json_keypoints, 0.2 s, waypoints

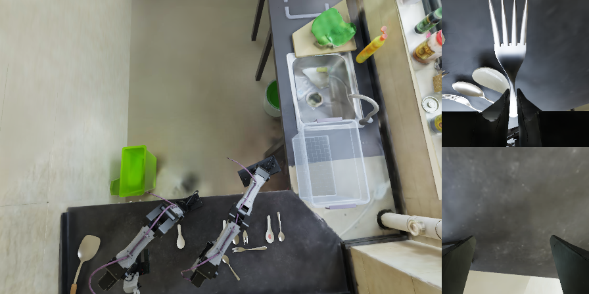R 125 -480 133, 28 -3 -96, -19 -98 -2, 86. L 234 -141 62, -5 3 -100, -88 -48 3, 7. Camera -5 -1 1348, -16 7 -99, 41 91 0
{"right": {"points": [91.4, -475.8, 247.9, 135.2, -427.9, 133.9, 114.7, -532.0, 131.7]}, "left": {"points": [239.5, -144.5, 181.5, 221.5, -147.2, 62.1, 245.6, -134.2, 61.4]}}

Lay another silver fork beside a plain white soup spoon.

{"right": {"points": [91.5, -475.8, 247.8, 135.3, -427.7, 133.8, 114.7, -532.4, 131.6]}, "left": {"points": [207.8, -157.6, 193.4, 192.0, -164.4, 74.3, 206.7, -150.9, 73.2]}}
